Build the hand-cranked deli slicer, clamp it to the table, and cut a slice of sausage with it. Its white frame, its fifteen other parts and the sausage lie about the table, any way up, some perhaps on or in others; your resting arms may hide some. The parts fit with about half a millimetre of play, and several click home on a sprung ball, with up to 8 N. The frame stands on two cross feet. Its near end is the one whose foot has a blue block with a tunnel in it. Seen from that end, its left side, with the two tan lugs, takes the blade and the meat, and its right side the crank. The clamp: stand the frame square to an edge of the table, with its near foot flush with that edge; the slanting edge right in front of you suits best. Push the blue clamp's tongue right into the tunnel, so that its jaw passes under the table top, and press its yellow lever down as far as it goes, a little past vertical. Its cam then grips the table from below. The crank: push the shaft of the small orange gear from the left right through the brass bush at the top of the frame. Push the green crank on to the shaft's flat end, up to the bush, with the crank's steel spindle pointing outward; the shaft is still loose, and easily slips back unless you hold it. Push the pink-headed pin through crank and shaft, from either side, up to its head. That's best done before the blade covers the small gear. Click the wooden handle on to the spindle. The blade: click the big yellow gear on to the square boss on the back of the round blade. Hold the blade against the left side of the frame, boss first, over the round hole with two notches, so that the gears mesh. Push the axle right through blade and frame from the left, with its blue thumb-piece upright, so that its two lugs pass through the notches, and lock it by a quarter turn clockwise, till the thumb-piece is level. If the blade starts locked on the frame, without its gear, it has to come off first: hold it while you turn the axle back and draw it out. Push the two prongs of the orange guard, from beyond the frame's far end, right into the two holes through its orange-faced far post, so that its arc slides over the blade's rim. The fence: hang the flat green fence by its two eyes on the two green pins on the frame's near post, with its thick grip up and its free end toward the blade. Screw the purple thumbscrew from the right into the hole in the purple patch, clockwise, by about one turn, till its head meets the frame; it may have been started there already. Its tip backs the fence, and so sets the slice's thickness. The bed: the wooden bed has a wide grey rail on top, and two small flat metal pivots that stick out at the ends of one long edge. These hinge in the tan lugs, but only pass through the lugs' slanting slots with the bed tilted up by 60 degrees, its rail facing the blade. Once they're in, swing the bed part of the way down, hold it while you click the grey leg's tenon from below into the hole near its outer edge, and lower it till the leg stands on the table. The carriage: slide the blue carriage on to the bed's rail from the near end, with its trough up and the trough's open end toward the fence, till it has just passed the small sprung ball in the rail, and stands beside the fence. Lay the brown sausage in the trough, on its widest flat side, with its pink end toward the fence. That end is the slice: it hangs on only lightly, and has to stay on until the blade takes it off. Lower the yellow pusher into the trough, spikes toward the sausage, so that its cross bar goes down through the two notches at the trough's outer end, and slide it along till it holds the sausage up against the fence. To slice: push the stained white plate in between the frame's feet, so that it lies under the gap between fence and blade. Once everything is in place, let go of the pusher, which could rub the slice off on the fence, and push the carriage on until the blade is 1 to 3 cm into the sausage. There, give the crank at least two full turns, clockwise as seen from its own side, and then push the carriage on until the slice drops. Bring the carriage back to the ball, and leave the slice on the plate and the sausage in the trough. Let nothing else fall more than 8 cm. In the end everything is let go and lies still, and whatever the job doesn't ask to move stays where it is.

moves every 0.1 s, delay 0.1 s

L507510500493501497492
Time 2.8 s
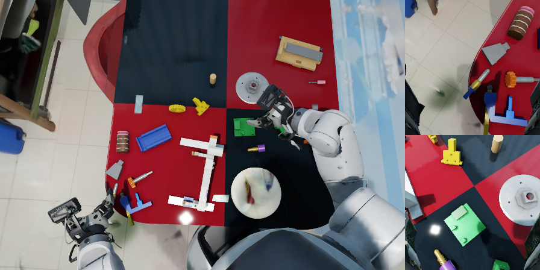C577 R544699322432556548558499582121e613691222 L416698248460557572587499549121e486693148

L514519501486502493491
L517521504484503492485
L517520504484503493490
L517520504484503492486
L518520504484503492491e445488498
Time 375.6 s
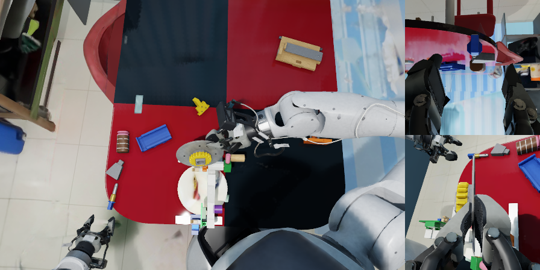C577 R504673284409533477493543590002e637631281 L416733230511576564402499518061e443663121

R517498524494513504500e518514474
R523501529495514502499e519508472
R529504532497514501499e519501470
R534507533499515499499e518494469
R539509534500515496499e517488469
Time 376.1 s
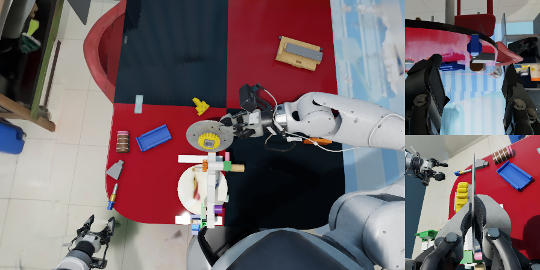C577 R516674299404529498512548587002e646634268 L416733230511576564402499518061e443663121

R543509532501514494499e516483470
R545508530502513493499e513477471
R547507527503512491499e510472473
R547506525504510490499e507469475
R545503522505509489499e504466479
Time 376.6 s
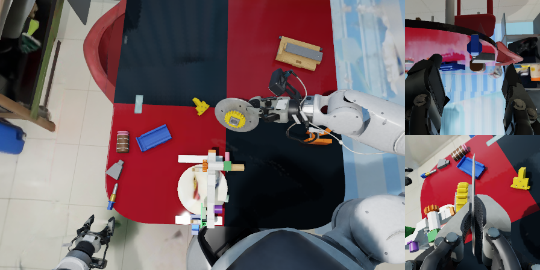C577 R537677313410540519536541584002e651623255 L416733230511576564402499518061e443663121

R542501520506508488499e501464482
R538499516506506487499e498463485
R534498513505503487499e495464489
R529497512505502487499e492464492
R525496511505502487499e490465494
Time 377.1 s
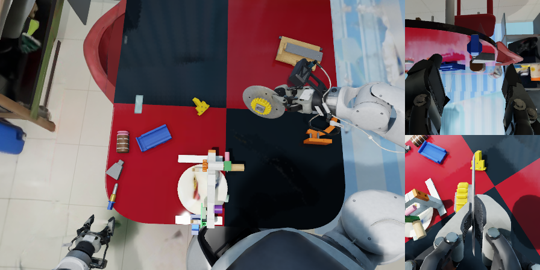C577 R555676322423555531550523584002e650607248 L416733230511576564402499518061e443663121

R521495508505501488499e489467495
R516495506505499489499e488470497
R513496505504498490499e487473499
R509496504503498491499e488476500
R508496504503498492499e488480501
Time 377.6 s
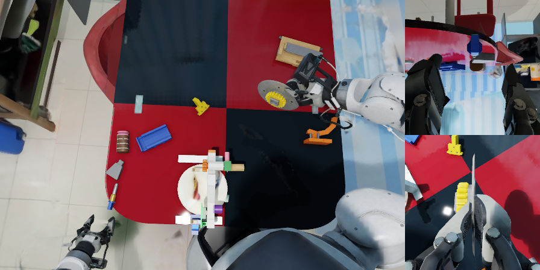C577 R562673325433566535552507585002e645593247 L416733230511576564402499518061e443663121

R505496503503498493499e490483501
R504497502502498494499e491487501
R502498501501499496499e494490501
Re496494500
Re498497500
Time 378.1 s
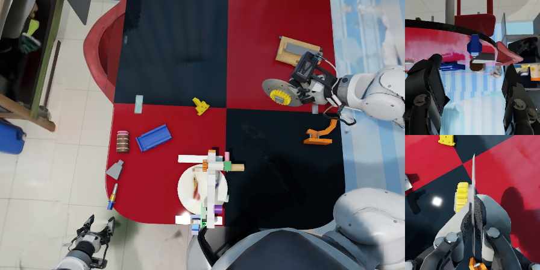C577 R564672326438570535550501587002e641587247 L416733230511576564402499518061e443663121

hold
hold
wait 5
R490502495501492500499
R480505490501484501499
R475506489500481502499
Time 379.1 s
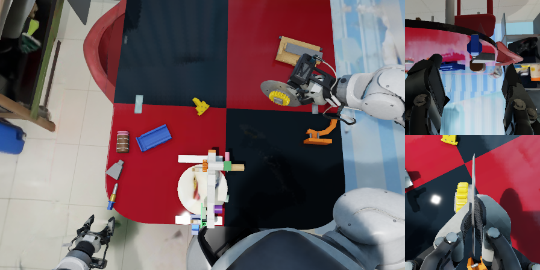C577 R560673324434570528539500592002e641588250 L416733230511576564402499518061e443663121

R475506489499481503499
R473506489500481503499
R473506489500481503499
R469505487500481503499
R467506487500481503499
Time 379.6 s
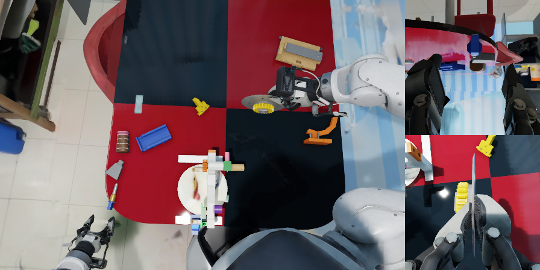C577 R547676317426567504506500600002e642598262 L416733230511576564402499518061e443663121

R465505486499482503499
R464505487499485503499
R470503490500488503499
R470503489500488503499
R467504488500487502499
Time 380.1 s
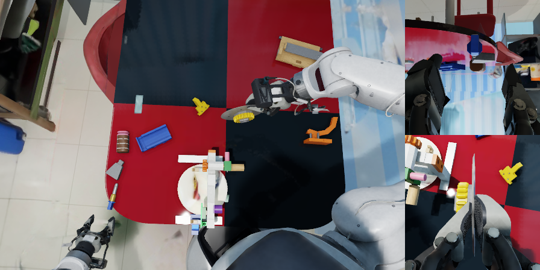C577 R532678311426565484480500598002e639615276 L416733230511576564402499518061e443663121

R465503487499487503499
R463502486499487504499
R462502485499487504499
R464499486499487505499
R465498485499487505499
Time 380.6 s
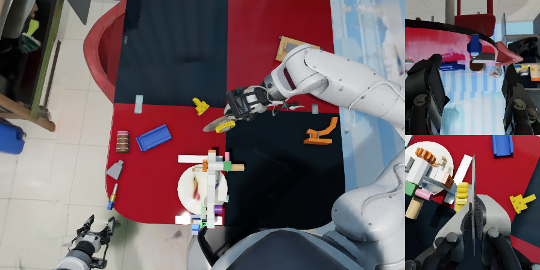C577 R516681304430563467457500590002e630639286 L416733230511576564402499518061e443663121

R465500482499486504499
R470500482499487504499
R472500481499487504499
R472503478499485503499
R477502480499488502499
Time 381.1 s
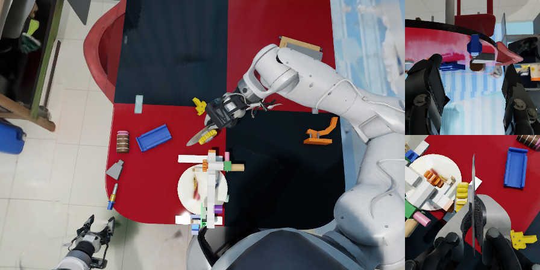C577 R501683294436558450438499578002e615649294 L416733230511576564402499518061e443663121

R483503481501486501499e480435527
R484504481501483501499e463415528
R487505483502485501499e463428521
R488507479502482500499e454434518
R488508476503480500499e447444513
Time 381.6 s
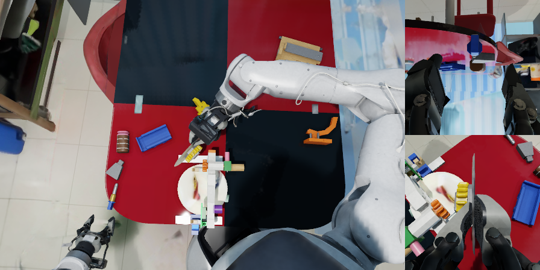C577 R493684283444554437425498566002e604632302 L416733230511576564402499518061e443663121

R491507482504485499499e459464507
R490506480503487499499
R487506473501485501499
R490506476500487500499
R493509479500487500499
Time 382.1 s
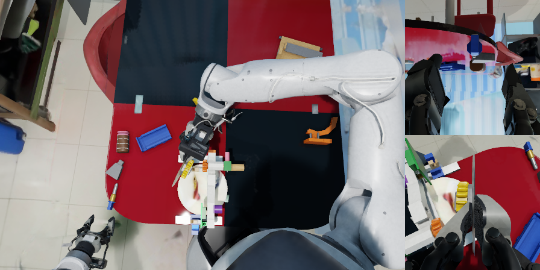C577 R487686270463554424409495541002e582619305 L416733230511576564402499518061e443663121

R493512478500483501499
R501518482498481499499e454497494
R510522491498483497499e461502493
R509520499500489497499
R507514500500493498499
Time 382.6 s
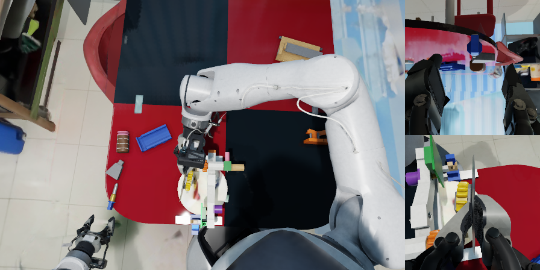C577 R489693263485552416401496515002e565618303 L416733230511576564402499518061e443663121

R508511502499494499499
R508511502499494499499e480494493
R506510502500495499499e478490491
R506508503502496498499
R504506503501497499499
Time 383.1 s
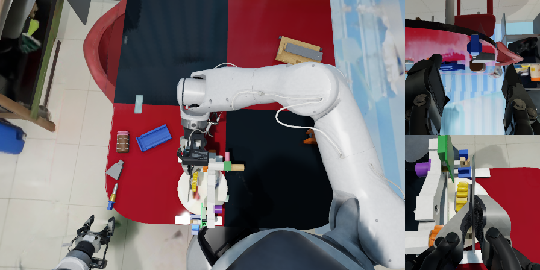C577 R492697263493550413400497506002e558618301 L416733230511576564402499518061e443663121

R504505503500497499499
R505506502500497499499e485495493
R504506502500497499499e484494492
R504505503502497498499
R501503502
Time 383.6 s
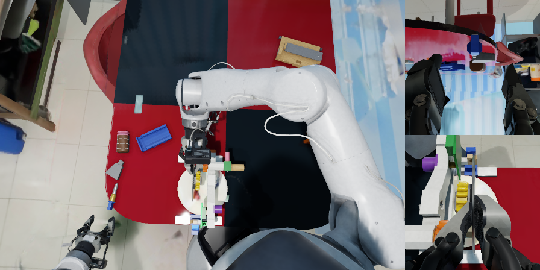C577 R494699264498549413400498502002e553617299 L416733230511576564402499518061e443663121

hold
hold
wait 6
L500504503500501500478
L500508506500501499478
L501513511501501499482
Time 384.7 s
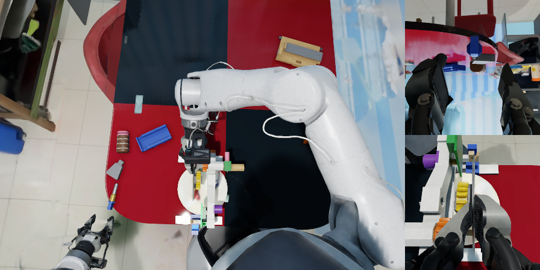C577 R495700264499550413400499501002e553617298 L416734231512576564402499519042e443664122

L501514513501501499493
L502513512
L501508509
L502507507
L502506507
